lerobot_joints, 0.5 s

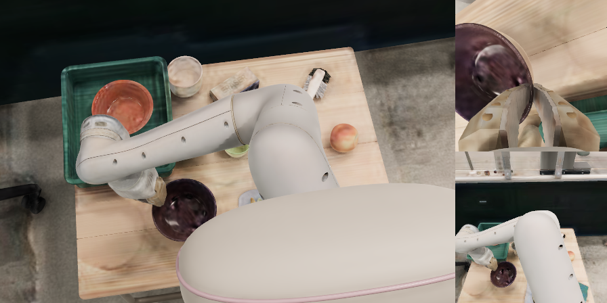R joints 25 47 52 82 -32 86 -70, 473 187 129, -13 -24 -96, 44 86 -27, 8. Camera 54 110 1362, 38 -8 -92, -20 -98 0
{"j1.pos": 25.2, "j2.pos": 46.5, "j3.pos": 51.8, "j4.pos": 82.1, "j5.pos": -32.3, "j6.pos": 86.4, "j7.pos": -69.7, "grip.pos": 6}

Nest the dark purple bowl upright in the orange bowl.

{"j1.pos": 30.5, "j2.pos": 45.1, "j3.pos": 44.7, "j4.pos": 73.8, "j5.pos": -32.8, "j6.pos": 88.5, "j7.pos": -92.8, "grip.pos": 0}
